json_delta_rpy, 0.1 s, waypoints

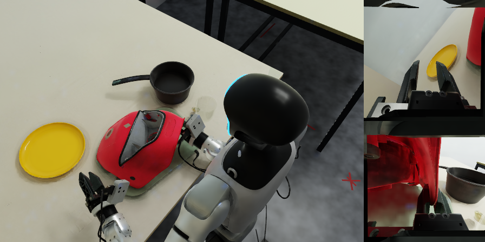R 304 -40 86, 98 16 9, 15 -98 11, 6. L 299 262 123, 97 -17 15, 2 -59 -81, 32. Camera -139 338 893, 42 -40 -81, -69 -73 0

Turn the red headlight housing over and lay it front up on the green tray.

{"right": {"position": {"x": -0.1, "y": 0.3, "z": -0.1}, "rotation": {"roll": 0.3, "pitch": 0.1, "yaw": -0.2}, "grip": 0.46}, "left": {"position": {"x": 0.6, "y": 0.5, "z": 0.0}, "rotation": {"roll": 0.0, "pitch": -0.3, "yaw": -0.1}}}
